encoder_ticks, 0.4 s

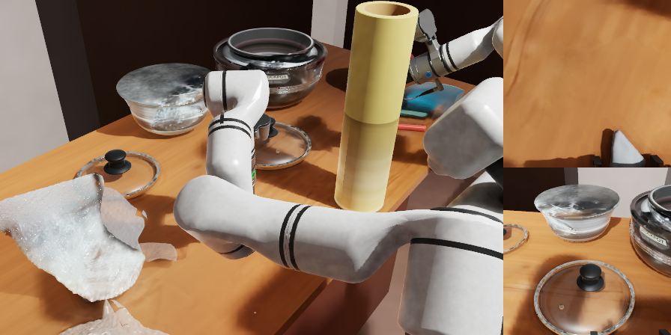R joints 15 84 -50 -120 -115 -93 182, 430 -315 160, 78 22 -58, 27 -96 0, 62. L joints -73 -94 102 68 116 101 -168, 412 68 17, 11 -18 -98, -86 -50 -1, 54. Camera -81 572 630, 57 -61 -55, -73 -68 0
2220,3006,1476,685,742,985,4117,62,1214,979,3204,2816,3364,3196,134,54

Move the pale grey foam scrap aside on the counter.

2220,3006,1476,685,742,985,4117,62,1217,976,3206,2819,3366,3193,135,54
